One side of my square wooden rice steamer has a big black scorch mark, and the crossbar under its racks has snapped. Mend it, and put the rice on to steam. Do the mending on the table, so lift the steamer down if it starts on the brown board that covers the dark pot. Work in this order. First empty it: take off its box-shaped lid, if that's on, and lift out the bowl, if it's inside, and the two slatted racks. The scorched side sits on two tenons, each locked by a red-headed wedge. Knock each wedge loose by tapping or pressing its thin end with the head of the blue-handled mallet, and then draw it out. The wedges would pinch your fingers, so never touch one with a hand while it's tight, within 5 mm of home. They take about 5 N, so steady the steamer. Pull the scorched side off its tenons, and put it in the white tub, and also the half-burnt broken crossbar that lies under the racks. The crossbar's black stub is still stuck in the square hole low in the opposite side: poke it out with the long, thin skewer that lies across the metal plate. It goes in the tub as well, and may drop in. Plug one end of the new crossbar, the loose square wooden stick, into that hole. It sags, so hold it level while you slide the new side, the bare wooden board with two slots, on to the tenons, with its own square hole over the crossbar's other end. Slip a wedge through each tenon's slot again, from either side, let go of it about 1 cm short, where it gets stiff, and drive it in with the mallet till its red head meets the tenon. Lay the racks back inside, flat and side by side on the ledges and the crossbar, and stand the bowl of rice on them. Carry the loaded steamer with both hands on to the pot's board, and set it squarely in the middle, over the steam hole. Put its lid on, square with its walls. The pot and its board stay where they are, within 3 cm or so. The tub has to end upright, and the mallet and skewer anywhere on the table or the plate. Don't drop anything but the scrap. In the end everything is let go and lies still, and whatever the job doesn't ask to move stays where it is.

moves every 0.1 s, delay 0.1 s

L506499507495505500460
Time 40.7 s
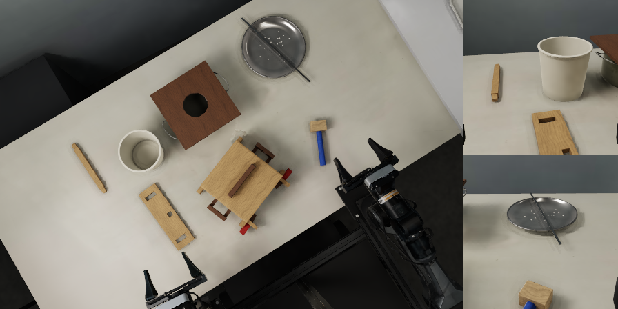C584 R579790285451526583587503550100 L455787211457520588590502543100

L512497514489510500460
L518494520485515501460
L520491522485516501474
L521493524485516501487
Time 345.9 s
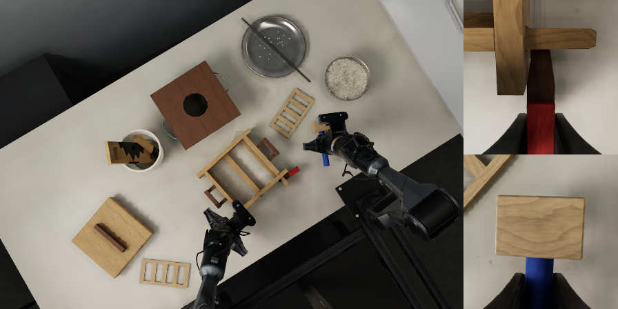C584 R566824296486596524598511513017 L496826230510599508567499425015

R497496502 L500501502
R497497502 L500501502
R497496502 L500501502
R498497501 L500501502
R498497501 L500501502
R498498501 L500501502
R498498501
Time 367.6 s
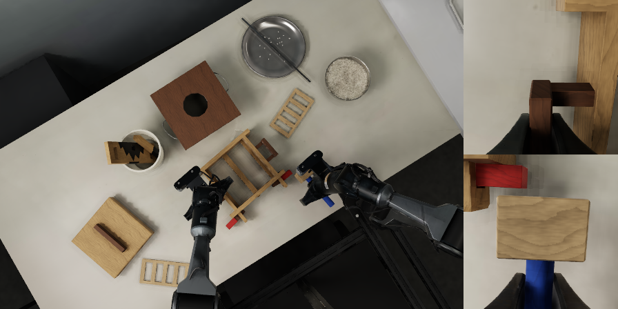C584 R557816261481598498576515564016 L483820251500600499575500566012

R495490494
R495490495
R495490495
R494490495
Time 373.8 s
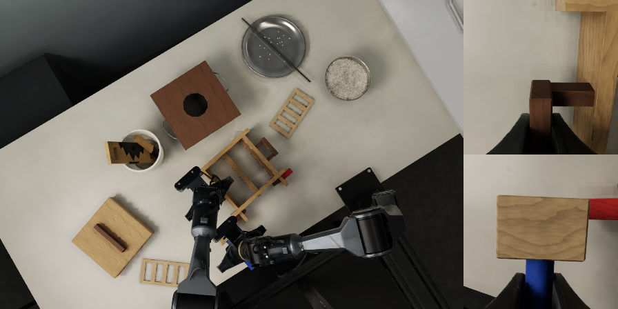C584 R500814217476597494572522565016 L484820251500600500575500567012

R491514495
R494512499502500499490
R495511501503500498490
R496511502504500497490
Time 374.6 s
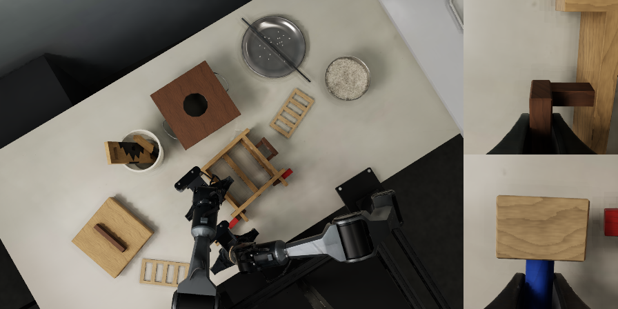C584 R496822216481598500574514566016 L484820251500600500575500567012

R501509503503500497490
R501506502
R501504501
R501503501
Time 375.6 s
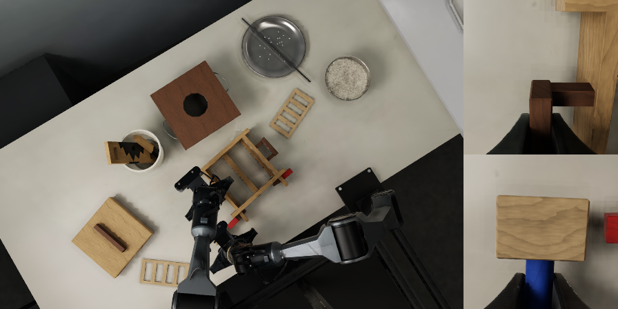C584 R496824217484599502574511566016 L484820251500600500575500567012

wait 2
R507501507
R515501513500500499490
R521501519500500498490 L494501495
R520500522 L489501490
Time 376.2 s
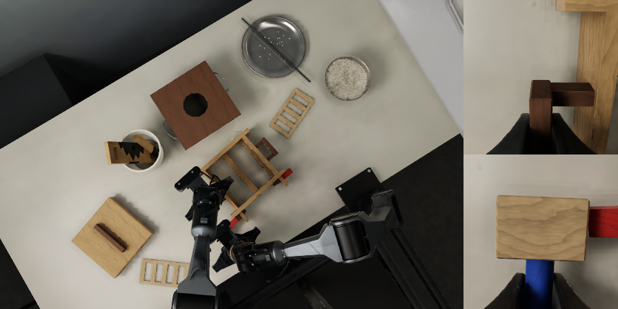C584 R499825218486599503574509566016 L484820251500600500574500567012

R521500523500500499490 L485501485
R526503525500501496490 L480501483
R523505523501503495490 L483500485498504502490
R519507519501504494490 L486500488497505503490
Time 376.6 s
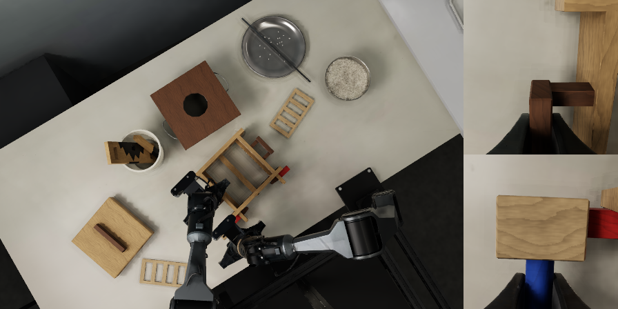C584 R502823221480598501570514570016 L482820249504600503570495571012

R519507519502506492490 L488500489496507504490
R519507520502507492490 L488500490496508504490
R519507520502507492490 L488500490496508504490
R519507519502507492490 L488500489496508504490
R509506509501507492490 L498500498496508504490
R498504498501507492490 L508500507496508504490
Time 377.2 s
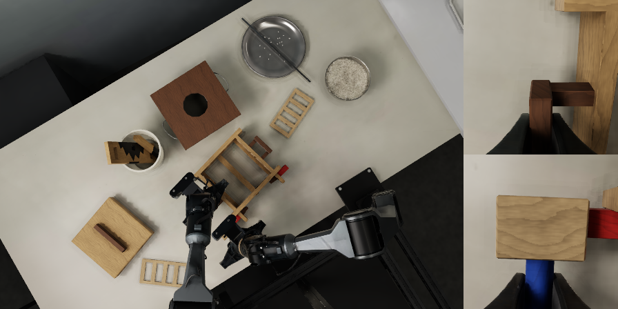C584 R502823221479598500569514571016 L482820249504600504569494572012

R492503491501506493490 L513499512497507504490
R501491488497504499490 L510500510498506502490
R510481487493501506490 L507500507500504500490
R511478489492501508490 L503500503
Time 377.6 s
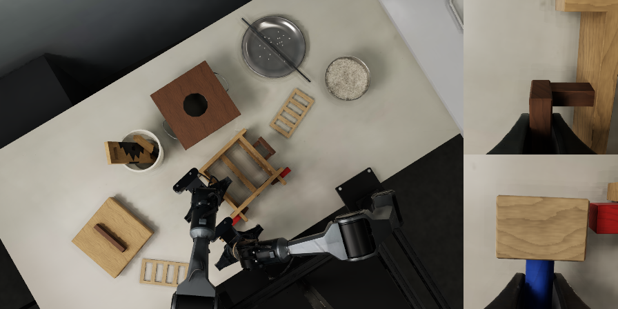C584 R501822219485599501574511567016 L483820250500600500573500569012

R512480495493501507490 L503500503
R513485500496500504490 L503500504
R513488504498499502490 L503500503
R511490505 L503500503
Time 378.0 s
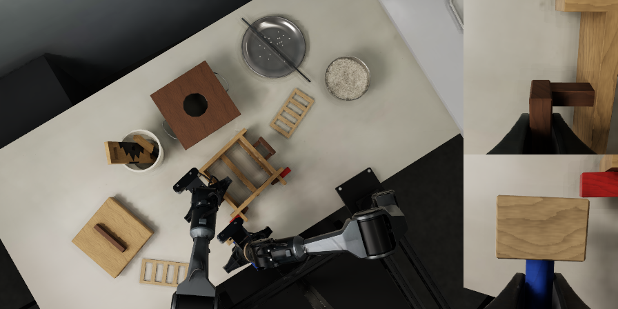C584 R505816217479598496573519565016 L483820250500600500573500569012

R510492505 L503500503
R509494506 L503500503
R509495506 L503500503
R508495506498501501490 L503500503
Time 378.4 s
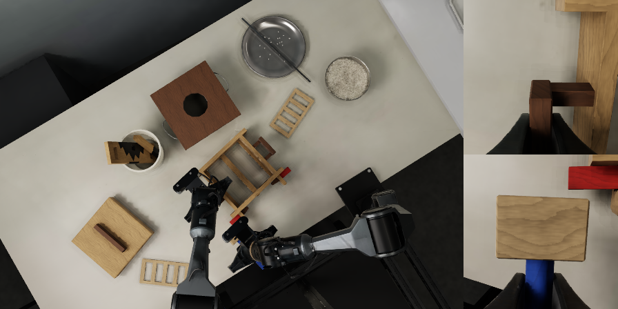C584 R508813218478597495573520566016 L483820250501600500573500568012

R509495505 L503500503
R507496505 L502500502
R504497503
R502498503
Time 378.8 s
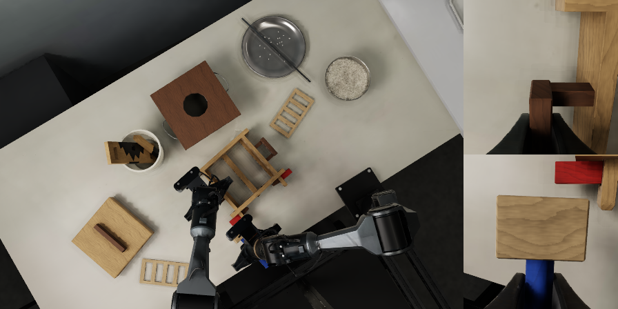C584 R510812219478597495573520565016 L483820251501600500575500567012

R502499502
R502500502
R502500502
R501500502
R501499502
R501499502
R501499502
R501499502
R501499502
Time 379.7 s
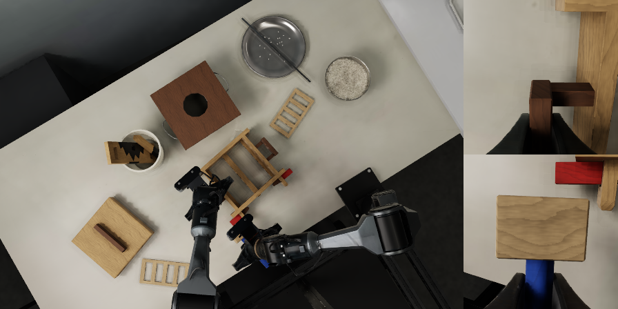C584 R511811219477597495573521565016 L484820251501600500575500567012

hold
hold
hold
hold
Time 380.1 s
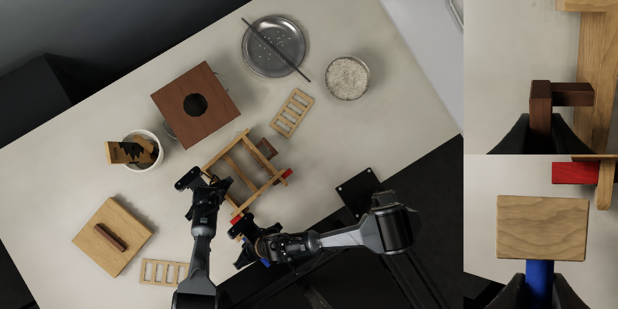C584 R511811220478597494573521565016 L484820251501600500575500567012

hold
hold
hold
hold
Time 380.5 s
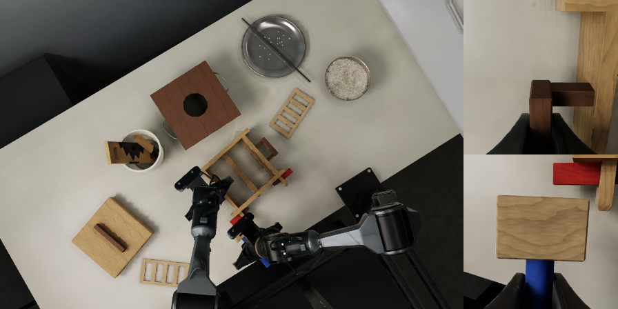C584 R511811220477597494573521565016 L484820251501600500575500567012

R509495511501502500490 L500500500500499500522
R517490522501504500490 L500500499500499500522
R523486531502506499490 L500500500500500500516
R519489525502504499490
R522494525503504498490 L498500500
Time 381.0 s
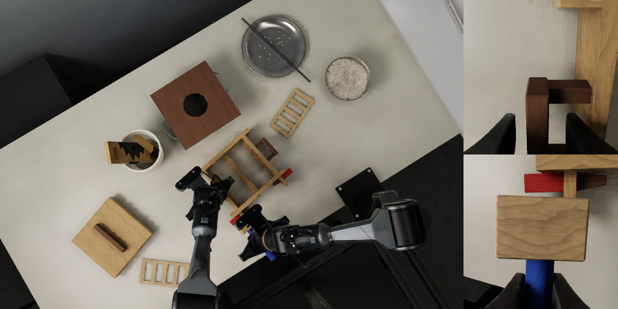C584 R515807226475597495576523561016 L485820251501600499575500566032

R525498529503505497490 L497500500
R529499535503506497490 L497500500
R523500527503504497490 L498500500
R524502526503504497490 L498500500
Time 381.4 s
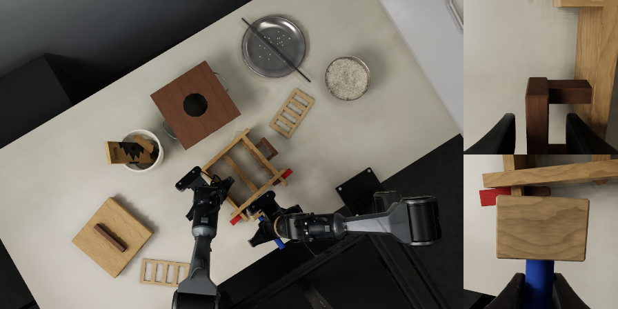C584 R522806235476597498580521556016 L485820251501600499575500566032

R526503529503505497490 L498500500
R530504534503507497490 L497500500
R523503526503505498490 L497500500
R523502526503505498490 L498493500501499501500
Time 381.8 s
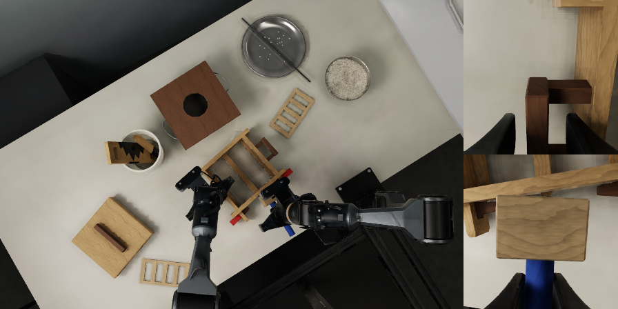C584 R530806244477597501584519550016 L485820251501600499575500566032

R525502529503505498490 L498487500502499500500
R529502534504507498490 L498481500503499500500
R523502525503505498490 L497482500503500500500
R523504526503505497490 L497481499503500500500
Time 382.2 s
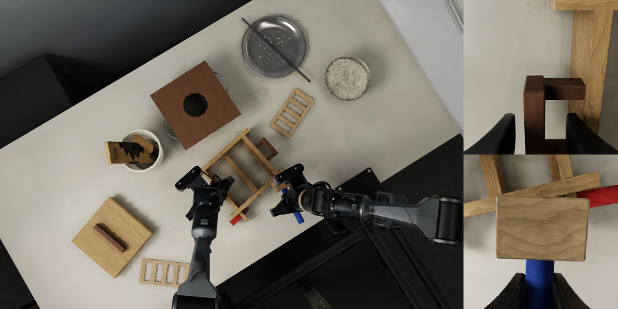C584 R538806254477597505588518544016 L485817252501600502575498566032

R524506529504506497490 L497479498
R528508533504507497490 L497477499503499500500
R521507525503505497490 L497481499
R517510526503505498490 L497488499
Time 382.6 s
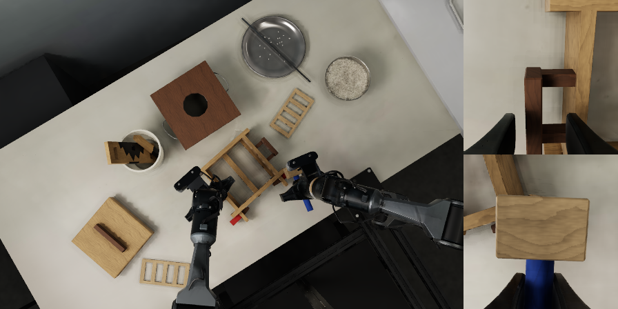C584 R546808263480598510592515537016 L485812252501600504575496566032

R516514530504506498490 L497493498
R519518535504508497490 L497495498
R515515527503505497490 L497495499
R514518527503505497490 L497495499
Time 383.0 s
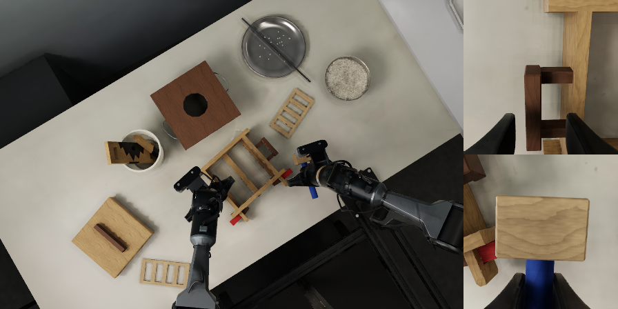C584 R552811272482597514595513529016 L485811252501600505575496566032

R514521529503505497490 L497495499
R516524534503506496490 L497495499
R513518526502504497490 L497496499
R514518526502504497490 L497496499
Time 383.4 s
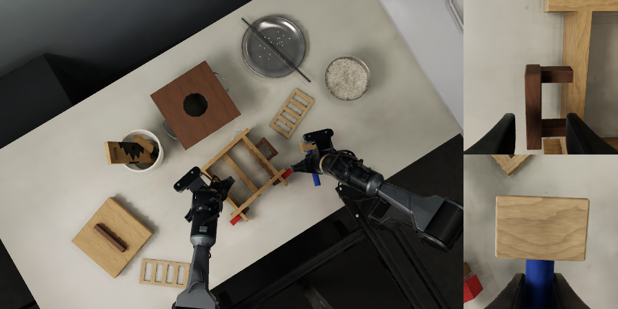C584 R556817282485597518597511522016 L485811252501600505575496566032

R515518527502503498490 L498498499
R516519527502503498490 L498498499
R514516523502502498490 L498499499
R510512516 L498499499
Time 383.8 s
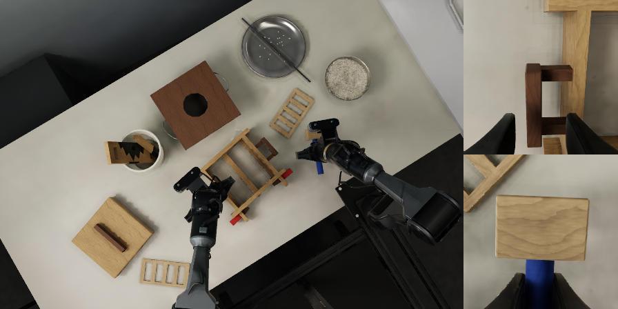C584 R561822290487597521598510517016 L485810252501600505575496566032

R508513511501501498490 L498499499
R507514507 L498499499
R506514506 L498499499
R505513505500501498490
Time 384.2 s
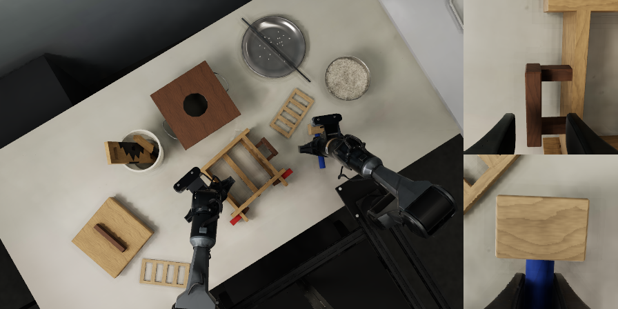C584 R563826294488597523598509515016 L485810252501600505575495566032

R504512504
R504511504
R504509503
R503509501
